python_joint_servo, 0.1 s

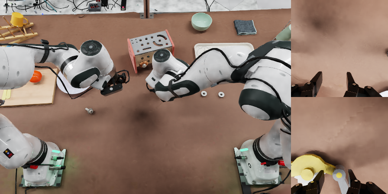R joints 77 27 -24 -123 6 148 -125, 364 -86 38, 10 -8 -99, 7 100 -7, 50. L joints -41 -9 -11 -148 1 147 109, 300 162 171, 11 -7 -99, -30 95 -10, 49. Camera -188 -2 1049, 44 2 -90, -1 -100 -2
right.servo_j([1.338, 0.466, -0.423, -2.148, 0.102, 2.581, -2.188])
right.gripper.move(0.050)
left.servo_j([-0.709, -0.158, -0.196, -2.581, 0.017, 2.564, 1.908])
left.gripper.move(0.049)

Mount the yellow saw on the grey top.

right.servo_j([1.329, 0.494, -0.416, -2.120, 0.111, 2.582, -2.193])
left.gripper.move(0.050)
